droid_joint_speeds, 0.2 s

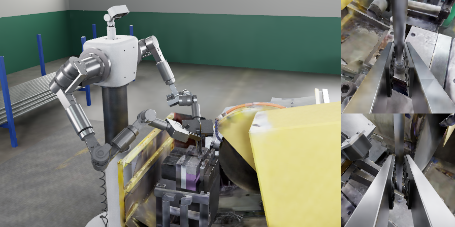R joints 135 -71 -142 -109 22 61 31, 502 -52 123, 72 54 -44, 60 -80 -1, 8. L joints -115 -85 157 -96 -22 50 -4, 510 -37 47, 31 -71 -64, -92 -40 0, 9. Camera 958 -1669 868, -33 88 -34, 94 35 0

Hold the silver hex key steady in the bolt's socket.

[0.00, 0.00, 0.00, 0.00, 0.00, 0.00, 0.00, 1.00, 0.00, 0.00, 0.00, 0.00, -0.01, 0.00, 0.00, 1.00]
